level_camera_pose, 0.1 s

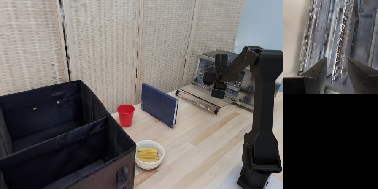R 447 378 954, 43 42 80, 17 -90 39, 26. Camera 513, 2 45 89, 100 -5 0
R612595488543542580517410539026

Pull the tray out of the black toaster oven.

R615596495545542579518409538027
